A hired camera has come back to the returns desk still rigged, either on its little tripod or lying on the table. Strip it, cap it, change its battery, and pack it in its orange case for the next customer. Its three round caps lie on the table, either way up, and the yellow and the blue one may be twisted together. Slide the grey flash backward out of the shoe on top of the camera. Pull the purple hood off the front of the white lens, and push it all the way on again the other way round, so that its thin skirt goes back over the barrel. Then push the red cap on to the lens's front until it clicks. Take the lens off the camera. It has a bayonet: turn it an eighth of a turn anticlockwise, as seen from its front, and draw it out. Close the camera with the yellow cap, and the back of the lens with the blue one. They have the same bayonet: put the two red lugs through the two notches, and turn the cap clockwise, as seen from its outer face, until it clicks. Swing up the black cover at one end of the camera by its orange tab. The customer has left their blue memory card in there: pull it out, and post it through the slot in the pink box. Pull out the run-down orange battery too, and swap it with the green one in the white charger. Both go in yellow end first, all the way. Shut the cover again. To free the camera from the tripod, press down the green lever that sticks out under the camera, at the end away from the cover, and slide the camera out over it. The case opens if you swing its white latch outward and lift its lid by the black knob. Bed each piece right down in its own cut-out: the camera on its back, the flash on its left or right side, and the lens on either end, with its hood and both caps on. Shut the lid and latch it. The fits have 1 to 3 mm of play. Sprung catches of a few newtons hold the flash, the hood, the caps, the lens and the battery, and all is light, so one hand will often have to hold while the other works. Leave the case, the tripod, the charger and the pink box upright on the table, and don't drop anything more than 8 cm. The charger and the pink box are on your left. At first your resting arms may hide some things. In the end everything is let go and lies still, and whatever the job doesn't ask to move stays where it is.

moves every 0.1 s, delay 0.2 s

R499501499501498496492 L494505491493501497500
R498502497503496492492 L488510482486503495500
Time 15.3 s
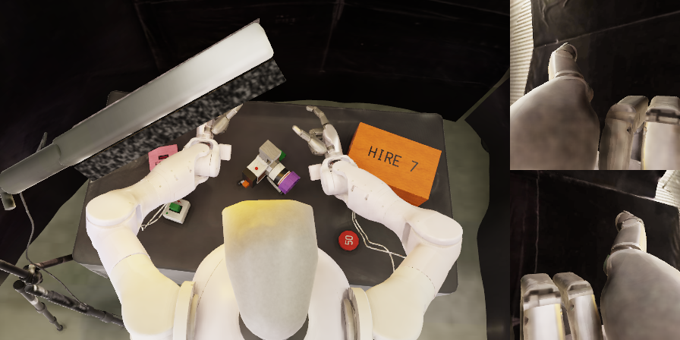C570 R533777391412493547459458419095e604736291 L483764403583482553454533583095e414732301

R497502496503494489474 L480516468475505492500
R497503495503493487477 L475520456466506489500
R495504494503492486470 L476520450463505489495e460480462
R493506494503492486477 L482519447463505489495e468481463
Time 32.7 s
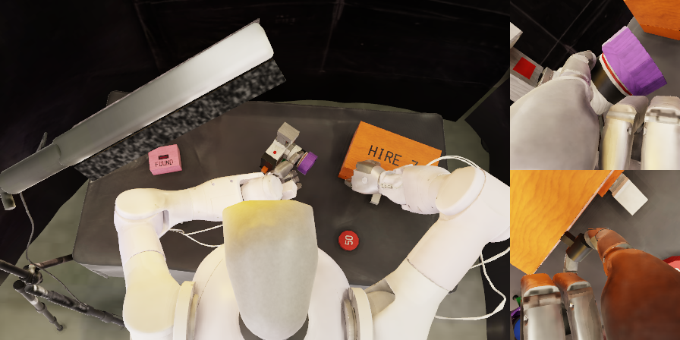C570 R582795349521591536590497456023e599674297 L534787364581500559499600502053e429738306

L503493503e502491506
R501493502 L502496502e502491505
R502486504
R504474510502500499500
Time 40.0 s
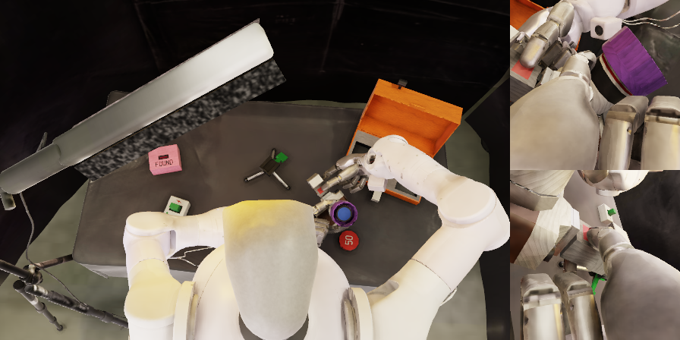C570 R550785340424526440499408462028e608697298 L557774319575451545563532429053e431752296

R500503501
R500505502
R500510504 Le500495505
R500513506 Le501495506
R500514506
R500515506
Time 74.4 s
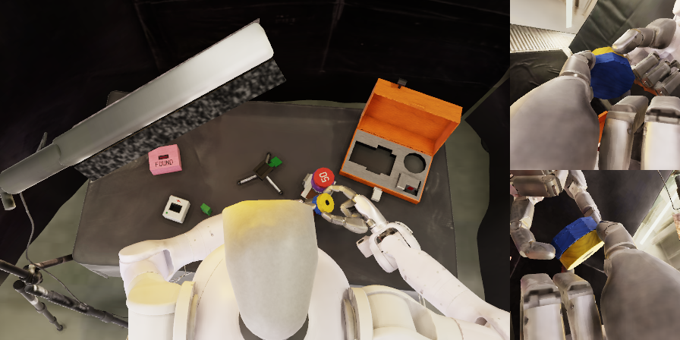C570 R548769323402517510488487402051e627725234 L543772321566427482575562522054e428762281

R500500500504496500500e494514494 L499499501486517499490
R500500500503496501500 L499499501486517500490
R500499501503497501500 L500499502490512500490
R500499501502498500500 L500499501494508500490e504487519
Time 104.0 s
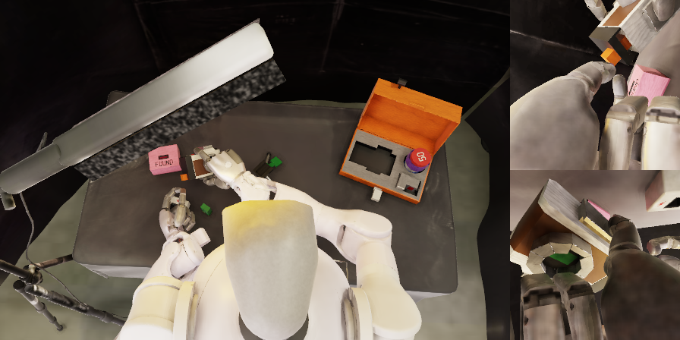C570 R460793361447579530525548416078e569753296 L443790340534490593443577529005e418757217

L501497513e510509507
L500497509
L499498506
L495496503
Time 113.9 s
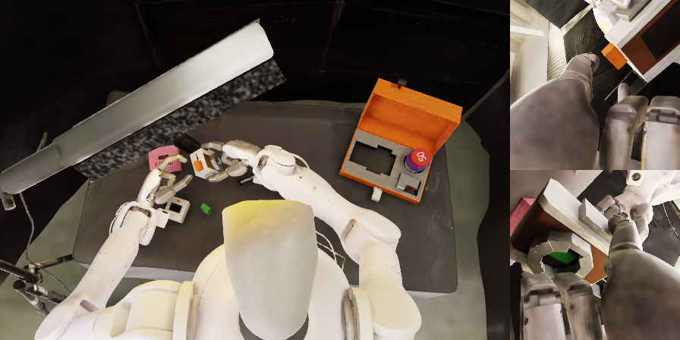C570 R464785357420553471535502406078e572753296 L448774349595500532468505595043e395745241

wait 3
L505500502
L509500503499500501500
L514500505499501502500
L518500507499501502500
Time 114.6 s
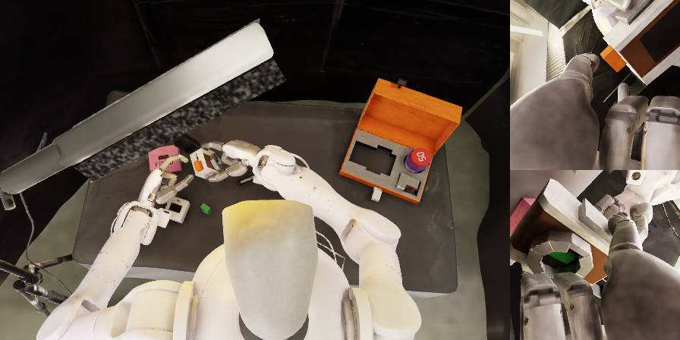C570 R464785357420553471535502406078e572753296 L450775350595500532468505595043e396746241

L514499506e508511501
L510499504e508510499
L505500502500500500471
L501500500500500500471
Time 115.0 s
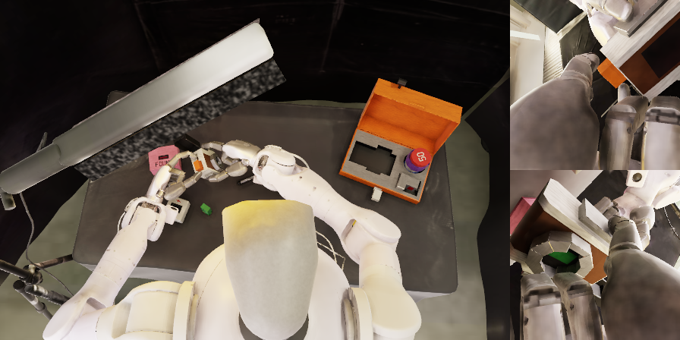C570 R464785357420553471535502406078e572753296 L456775352595503531469506595043e397748243

L500500500500500500491
L500500500500500500493
L500500500500500500493
L500500500500500500493
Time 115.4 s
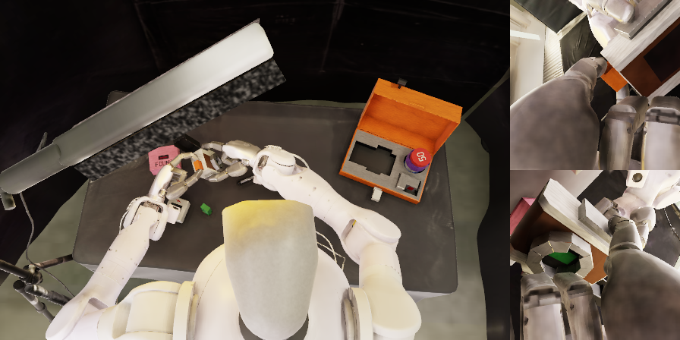C570 R464785357420553471535502406078e572753296 L457774353595503531469506595025e398749243

L497493499
L493486498
L491484498
L492485498
L493484499
L493484498
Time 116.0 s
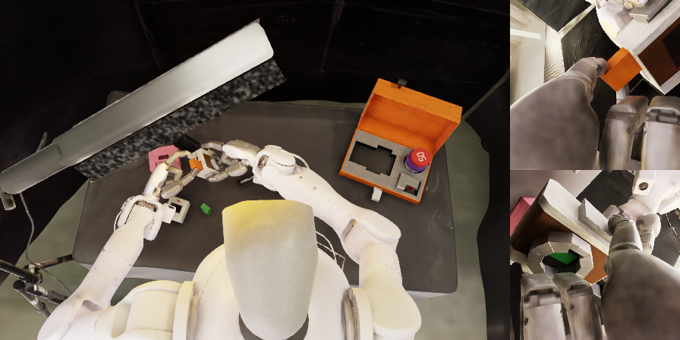C570 R464785357420552471535502406078e572753296 L454769352595503531469506595025e395746241

L496491499
L499498500e502502497
Le503504497
hold
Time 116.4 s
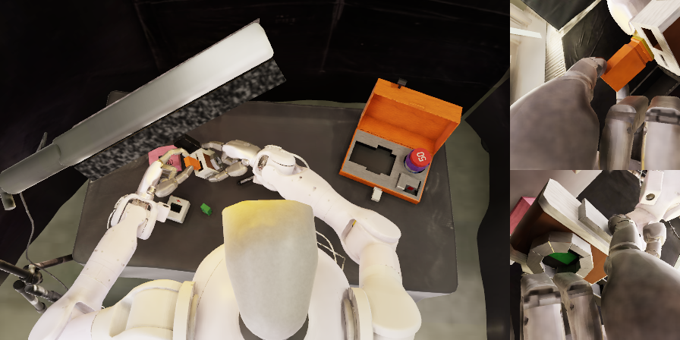C570 R464785357420553471535502406078e572753296 L451764351595503531469506595025e393742240

hold
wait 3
L497498497507500498490
L494495495513500496490
L487494486518495494490
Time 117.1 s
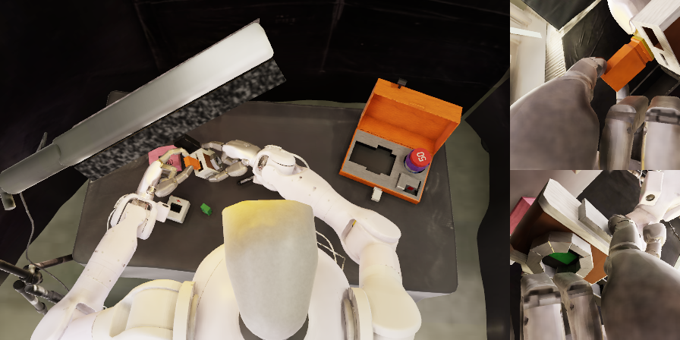C570 R464785357420553471535502406078e572753296 L451764351595501531469504595025e395744239

L481494478521491492490
L480508471509482495490e540525451
L479518466496474498490e534505440
L482528470485472503490
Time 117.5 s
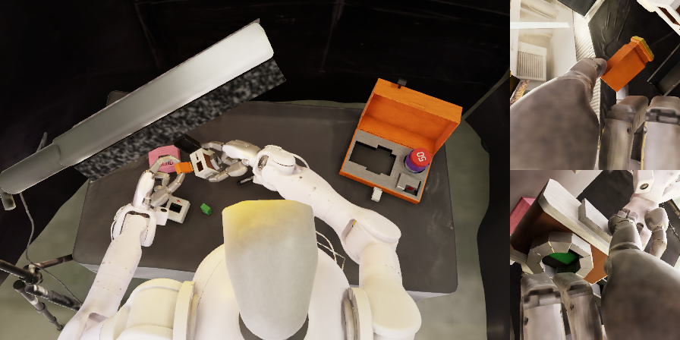C570 R464785357420553471535502406078e572753296 L445762344591485540458483589025e403751231

L487535477478472506490
L490538483476474509490
L492540488475475510490
L495540493476476511490
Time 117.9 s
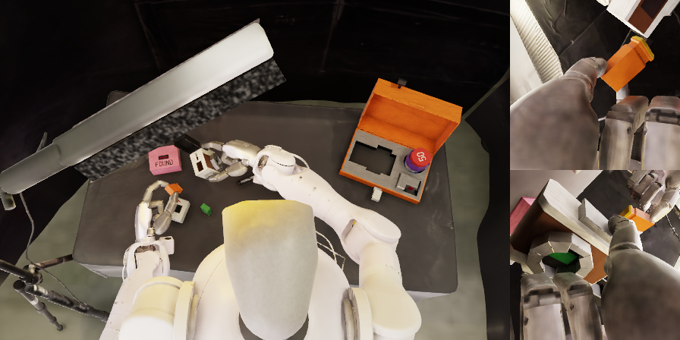C570 R464785357420553471535502406078e572753296 L438775333566505575425498566025e413749210

L496539496476477511490
L497528499482483508490e533522496
L498520500487487506490e544524492
L499510500494494502490
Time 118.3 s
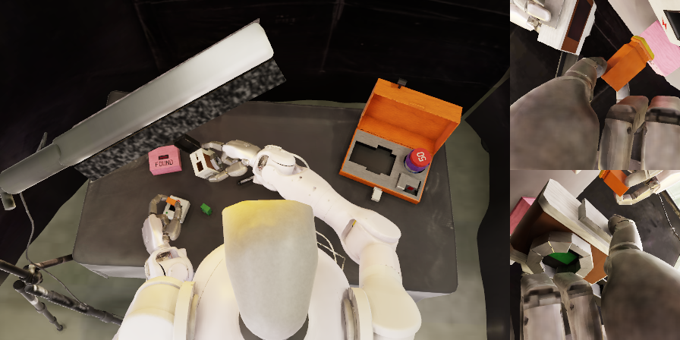C570 R464785357420553471535502406078e572753296 L436791330535542584407502538025e415749208

L500502500
hold
hold
hold
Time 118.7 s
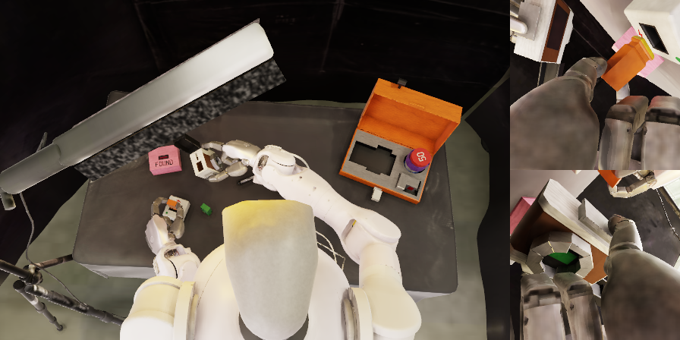C570 R464785357420553471535502406078e572753296 L436795330527550582405502530025e425754206

L500501500
L500502500
L500505501e523507494
L500507501e530509493
L500510499501499500490
L500511500
L500508500e518505499
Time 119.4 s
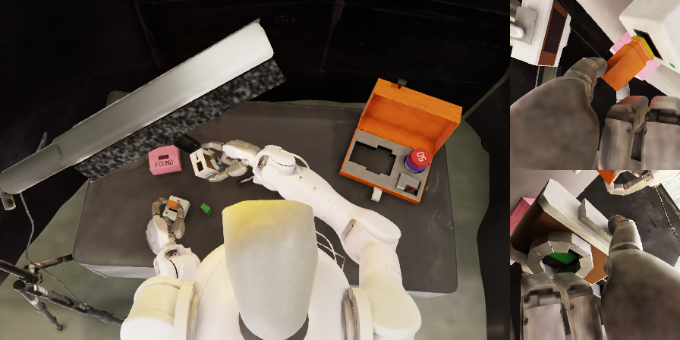C570 R464785357420553471535502406078e572753296 L436797330527550582405502530025e432756205

L500505500e521505497
L500503500
hold
hold
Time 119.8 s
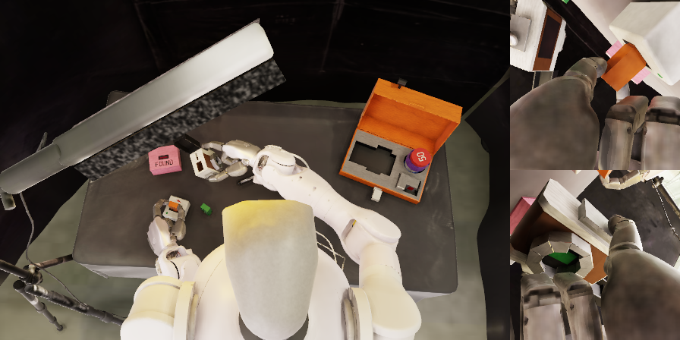C570 R464785357420553471535502406078e572753296 L436800330527549583405502530025e437758204

hold
L500508500
L500516500
L500510500500499499523
L500502500500499499523
